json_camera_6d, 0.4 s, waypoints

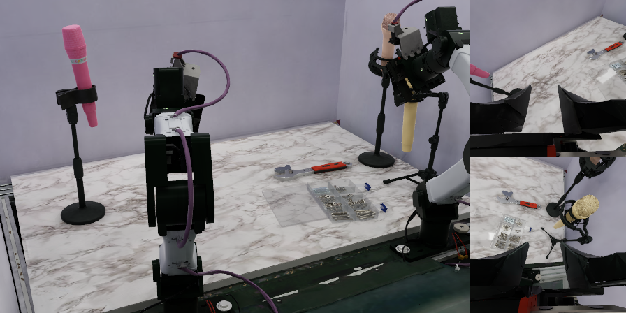R 421 -151 1323, -25 17 95, 86 -43 30, 67. L -135 -70 1221, -2 -19 98, 98 21 6, 57. Camera 671, 0 -92 -39
{"right": {"position": [0.421, -0.151, 1.323], "rotation": [-0.457, -0.889, 0.043, 0.855, -0.425, 0.297], "gripper": 0.067}, "left": {"position": [-0.135, -0.070, 1.221], "rotation": [0.216, -0.959, -0.182, 0.976, 0.208, 0.063], "gripper": 0.057}}

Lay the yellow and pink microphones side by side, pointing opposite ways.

{"right": {"position": [0.437, -0.189, 1.334], "rotation": [-0.263, -0.959, -0.101, 0.956, -0.274, 0.107], "gripper": 0.072}, "left": {"position": [-0.195, -0.108, 1.201], "rotation": [0.100, -0.925, -0.365, 0.978, 0.024, 0.206], "gripper": 0.059}}
